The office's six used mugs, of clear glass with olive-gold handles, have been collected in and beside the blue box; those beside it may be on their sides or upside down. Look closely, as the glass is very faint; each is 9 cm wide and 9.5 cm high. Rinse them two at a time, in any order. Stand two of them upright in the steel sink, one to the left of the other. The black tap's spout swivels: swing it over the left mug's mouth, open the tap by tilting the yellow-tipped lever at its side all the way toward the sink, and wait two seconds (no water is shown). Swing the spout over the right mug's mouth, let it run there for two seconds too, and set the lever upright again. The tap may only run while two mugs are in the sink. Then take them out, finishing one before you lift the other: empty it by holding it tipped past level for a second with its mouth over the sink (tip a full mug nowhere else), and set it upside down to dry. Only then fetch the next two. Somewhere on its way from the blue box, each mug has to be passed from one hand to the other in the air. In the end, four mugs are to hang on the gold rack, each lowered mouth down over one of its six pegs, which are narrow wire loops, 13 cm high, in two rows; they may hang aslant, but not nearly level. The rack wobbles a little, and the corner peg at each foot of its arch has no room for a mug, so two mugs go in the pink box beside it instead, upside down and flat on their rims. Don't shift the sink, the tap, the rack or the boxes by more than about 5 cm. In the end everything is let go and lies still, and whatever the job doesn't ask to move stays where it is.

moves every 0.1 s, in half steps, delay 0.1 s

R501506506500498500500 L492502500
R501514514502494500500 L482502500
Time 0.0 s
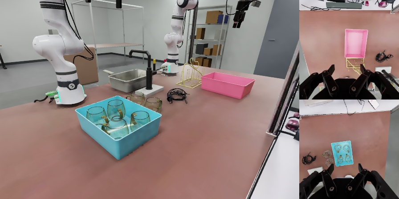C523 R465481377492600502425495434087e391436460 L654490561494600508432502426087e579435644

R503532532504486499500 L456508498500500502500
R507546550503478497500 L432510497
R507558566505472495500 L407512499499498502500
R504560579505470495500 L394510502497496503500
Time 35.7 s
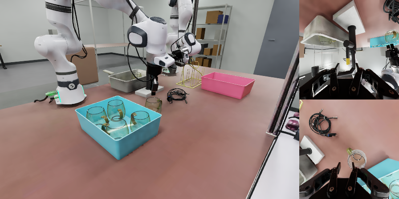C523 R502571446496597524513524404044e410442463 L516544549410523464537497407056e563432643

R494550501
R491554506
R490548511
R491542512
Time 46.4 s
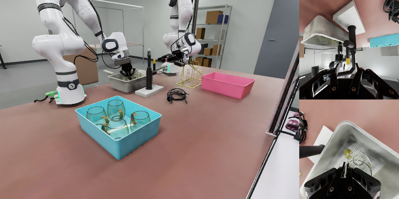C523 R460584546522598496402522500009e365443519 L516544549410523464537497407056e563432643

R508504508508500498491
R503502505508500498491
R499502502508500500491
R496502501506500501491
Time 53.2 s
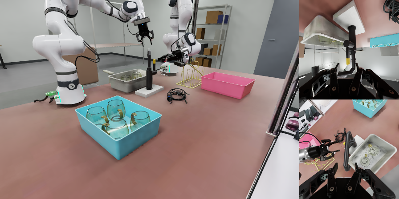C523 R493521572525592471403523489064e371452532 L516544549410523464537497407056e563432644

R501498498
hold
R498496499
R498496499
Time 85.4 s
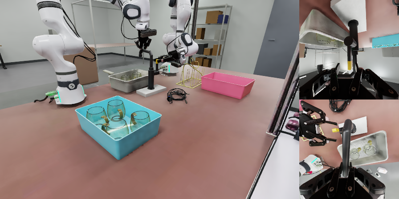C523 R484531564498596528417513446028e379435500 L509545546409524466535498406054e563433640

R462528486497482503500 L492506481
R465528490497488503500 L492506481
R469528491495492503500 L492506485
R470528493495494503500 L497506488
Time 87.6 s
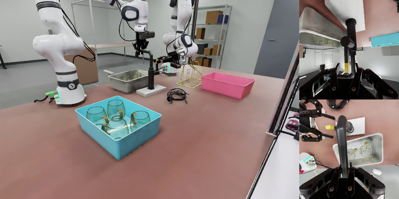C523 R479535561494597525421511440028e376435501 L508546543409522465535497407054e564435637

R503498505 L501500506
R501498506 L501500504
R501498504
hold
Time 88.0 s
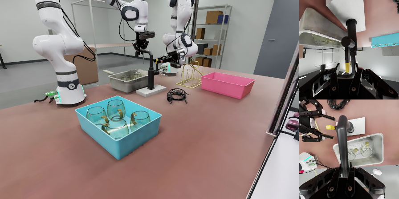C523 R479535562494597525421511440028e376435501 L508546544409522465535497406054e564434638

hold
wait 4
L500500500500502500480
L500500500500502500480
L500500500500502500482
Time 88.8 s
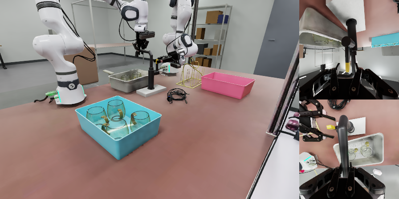C523 R479535562495597525421511440028e376435501 L508546544409522465535497406044e564434638

hold
hold
hold
hold
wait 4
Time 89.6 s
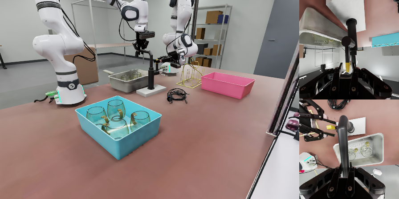C523 R479535562495597525421511440028e376435501 L508546544409522465535497406034e564434638

L496502501497500497500
L491502504492500494500
L481506517484500485500
L469510528474500475500
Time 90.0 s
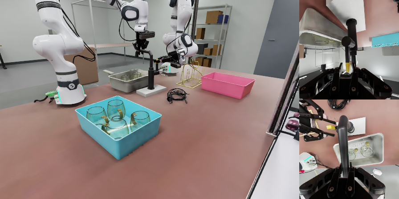C523 R479535562495597525421511440028e376435501 L508546544409522465534496406034e563434639

L458518541466498467500
L454524548462496462500
L454532556460496460500
L456538558459496458500
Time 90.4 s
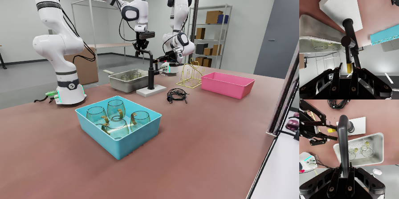C523 R479535562494596526421511440028e377435501 L502548548412529461532474409034e558432644

L463546554462496460500
L470548548465498463500
L479542540472498469500
L487540532478498474500
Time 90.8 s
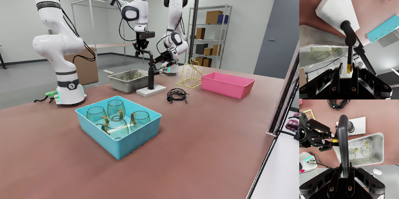C523 R479535562494596526421511440028e377435501 L497552553417534456527455415034e553431649

L490538527483496479500
L494538526488496482500
L494538526490496484500
L493538524490498484500
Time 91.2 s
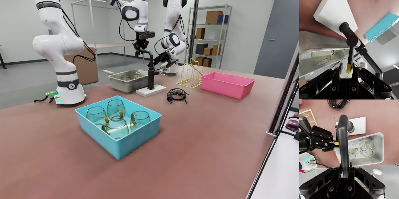C523 R479535562494596526421511440028e377435501 L496555554420536452524446419034e552431649

L493534522493498487500
L493536522495498489500
L491540523498498490500
L493538522498496490500
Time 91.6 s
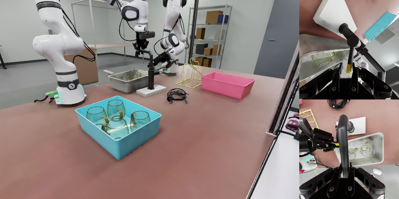C523 R479535562494596526421511440028e377435501 L495556555421537451522441422034e551431650

L492536520500496492500
L492534520500498492500
L494532518503498493500
L494532518503498493500
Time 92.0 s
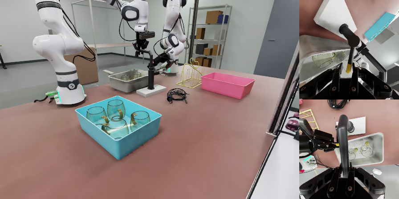C523 R479535562494596526421511440028e377435501 L495557556422537450521440423034e551431649

L494532518503498493500
L493526516
L496518509
L498516511
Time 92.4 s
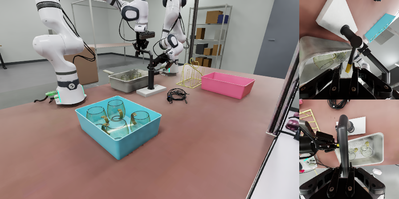C523 R479535562494596526421511440028e377435501 L495559557423538449521440423034e551431649

L498516511
L498516511
L498516511
L498516511
L498516511
L498516511
L498516511
L498516511
L498516511
L498516511
L498516511
L498516511
L498516511
L498516511
L498516511
L498516511
L498516511
L498516511
L498516511
L498516511
L498516511
L498516511
R497500495500494500500 L498516511
R492500492500490500500 L498516511
R481498480500476500500 L498516511
R472498469502462500500 L498516511
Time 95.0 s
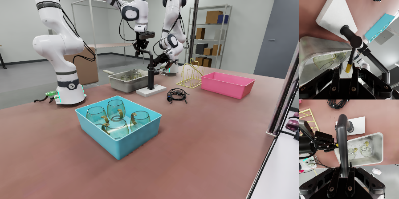C523 R479535562493596525422510439028e377435500 L495559557423538449521440423034e551431649

R465498457501452498500 L498516511
R460498450500448498500 L498516511
R460502444499448496500 L498516511
R462506441497452497500 L498516511
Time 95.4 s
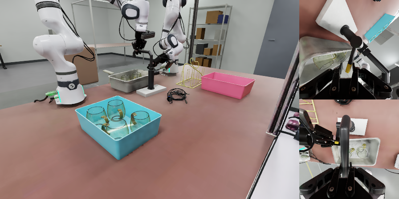C523 R475534558486596525436511424028e376435499 L495559557423538449521440423034e551431649

R467508446497460495500 L498516511
R472508449497466495500 L498516511
R477508452496470493500 L498516511
R479508456497472495500 L498516511
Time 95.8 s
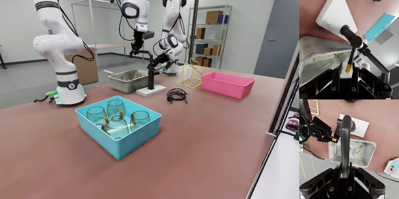C523 R471534553481596523452512413028e375435499 L495559557423538449521440423034e551431649

R482508457497476495500 L498516511
R484508459497478495500 L498516511
R484508459497478495500 L498516511
R484508459497478495500 L498516511
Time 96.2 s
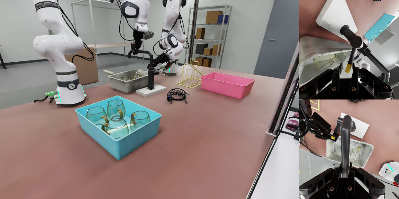C523 R469534550479596521461512409028e374434499 L495559557423538449521440423034e551431649

R487508464497482495500 L498516511
R489508470497488495500 L498516511
R492508473497492495500 L498516511
R492508475497492495500 L498516511
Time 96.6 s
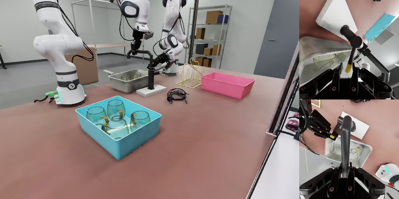C523 R469534548478595520466512407028e374434499 L495559557423538449521440423034e551431649

R492508475497494495500 L498516511
R492508475497494495500 L498516511
R491508478497494495500 L498516511
R492506485497496495500 L498516511
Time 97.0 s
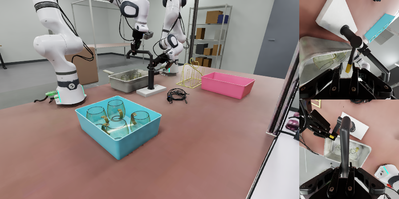C523 R468534546479596519468512406028e372435499 L495559557423538449521440423034e551431649

R496506493 L498516511
R498504500 L498516511
R499504506 L498516511
R502504508 L498516511
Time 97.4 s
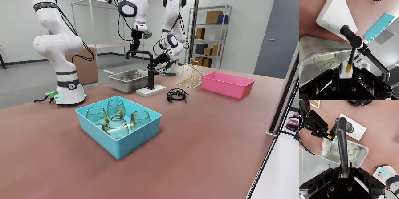C523 R467534544481597517469510405028e369435501 L495559557423538449521440423034e551431649

R502502510 L498516511
R502500510 L498516511
R502500510 L498516511
R502500510 L498516511
R502500510 L498516511
R502498510 L498516511
R502498510 L498516511
R502498510 L498516511
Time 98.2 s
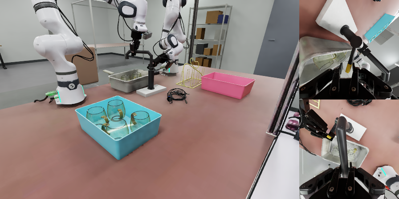C523 R467535544481597517469510405028e369435501 L495559557423538449521440423034e551431649

R504498507 L498516511
R503498505 L498516511
R501500506 L498516511
R501500506 L498516511
R501500506 L498516511
R503498503 L498516511
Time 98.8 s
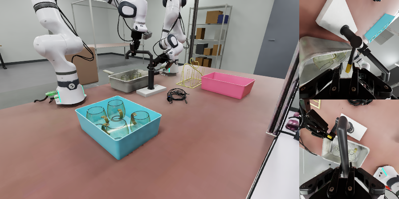C523 R467535545481597518469511406028e369435501 L495559557423538449521440423034e551431649

R503498503 L498516511
R502496501 L498516511
R502496501 L498516511
L498516511
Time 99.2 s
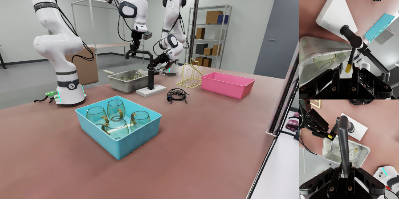C523 R468535545481596518469512406028e370435500 L495559557423538449521440423034e551431649

L498516511
L498516511
L500510508504500501500
L502506508506500501500
L506490501512500507500
L511476495520502514500
L520462487528502522500
L528448479533502529500
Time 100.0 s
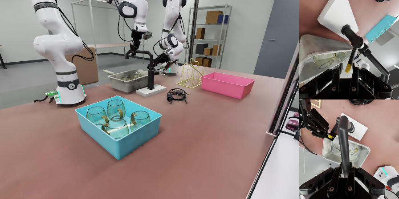C523 R468535545481596518469512406028e370435500 L495559557422539451523445420034e551431649

L535438467534502533500
L541432456535500535500
L543434447535500537500
L548440442535500537500
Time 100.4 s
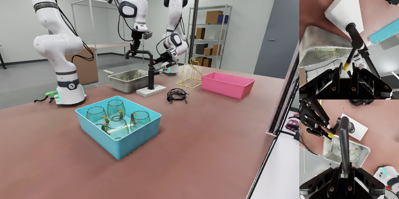C523 R468535545481596518469512406028e370435500 L498554555416535458529464411034e554431648

L551450437535500537500
L554462432536500539500
L554474432528500532500
L554482432523500528500
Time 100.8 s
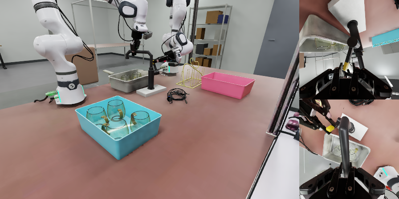C523 R468535545481596518469512406028e370435500 L504548548411527463535488407034e559433643

L546486442515500519500
R499502496 L536486453509502512500
R499502496 L527482467506504509500
R499502496 L521480477503504505500
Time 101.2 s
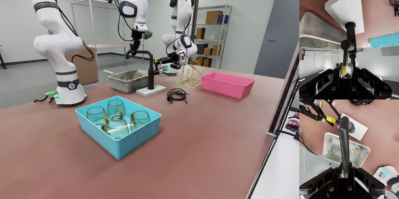C523 R468535545481596518469512406028e370435500 L508549543410524464536495407034e564435637

R500502502498506500500 L518478481501504506500
R504502509498512500500 L519476483
R512502524498526500500 L519478483
R520502541500536500500 L519478483
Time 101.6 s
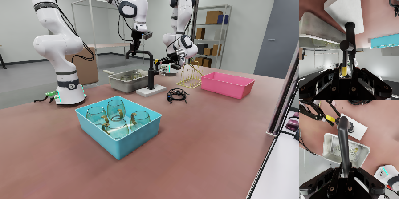C523 R468535546481596518465510407028e371435500 L508549542410524465535496407034e566435635

R529502555502546500500 L522478491501502504520
R536500566503550497500 L522482499501500504520
R543500568505554497500 L532484515500500502518
R547500569507556496500 L539484536502500500505
